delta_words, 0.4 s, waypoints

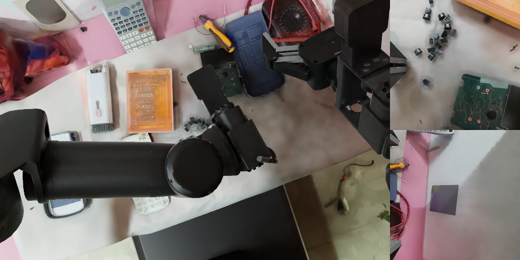R 145 541 199, -35 56 75, 90 -3 44, 107. L 62 747 21, 1 100 0, 88 -1 47, 5. Camera 765, -1 100 6, 100 1 0

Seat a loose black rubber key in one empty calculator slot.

L left 2 up 9 near 1 cw 2 close 5
